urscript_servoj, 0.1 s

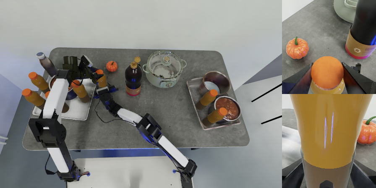R joints 50 158 121 24 29 5, 527 187 50, 91 34 -22, 35 -94 1, 58. L joints -2 116 107 -41 37 37, 523 180 199, 48 -62 -62, -79 -61 0, 40. Camera 6 0 949, 45 -6 -89, -3 -100 5
servoj([0.8768, 2.7529, 2.1161, 0.4220, 0.4997, 0.0861]) # right
rq_move(87) # right
servoj([-0.0296, 2.0250, 1.8736, -0.7122, 0.6504, 0.6534]) # left
rq_move(138) # left

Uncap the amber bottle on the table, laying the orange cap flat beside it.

servoj([0.8796, 2.7554, 2.1142, 0.4207, 0.5071, 0.0896]) # right
rq_move(206) # right
servoj([-0.1131, 1.8829, 1.6410, -0.4486, 0.3479, 0.2949]) # left
rq_move(255) # left
